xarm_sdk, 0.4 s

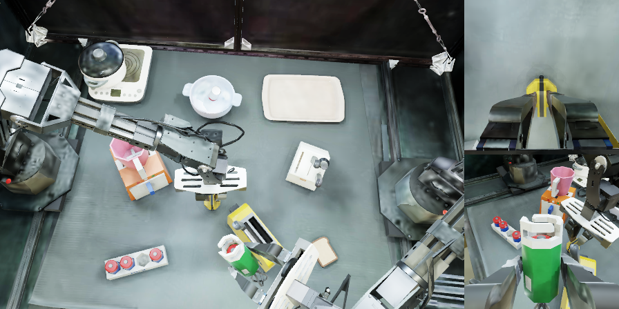R -201 -44 219, 44 73 -53, 86 -51 2, 38. L -40 28 42, 1 -1 -100, 10 -99 1, 9. Camera -305 -25 877, 41 1 -91, 7 -100 2
right.set_servo_cartesian([-201.1, -44.3, 219.1, 178.0, -58.0, 61.3])
right.set_gripper_position(538)
left.set_servo_cartesian([-39.9, 28.4, 42.5, 179.4, -0.6, 5.9])
left.set_gripper_position(134)

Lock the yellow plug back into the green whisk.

right.set_servo_cartesian([-201.2, -44.2, 219.0, 178.0, -58.0, 61.4])
right.set_gripper_position(0)
left.set_servo_cartesian([-46.4, 22.0, 100.4, 175.5, -0.5, -0.6])
left.set_gripper_position(0)
